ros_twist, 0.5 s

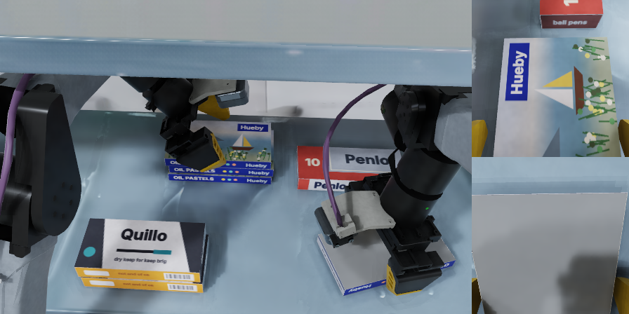R 256 -175 15, -4 17 -99, 95 31 1, 92. L 422 39 54, 2 -64 -76, -100 0 -2, 92. Camera -112 -11 558, 70 4 -72, 5 -100 0

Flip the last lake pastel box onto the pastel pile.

right_twist: {linear: {x: 0.002, y: 0.000, z: -0.001}, angular: {x: -0.01, y: 0.00, z: -0.02}}
right_gripper: {position: 0.093}
left_twist: {linear: {x: 0.000, y: 0.000, z: 0.000}, angular: {x: 0.00, y: 0.00, z: 0.00}}
left_gripper: {position: 0.093}
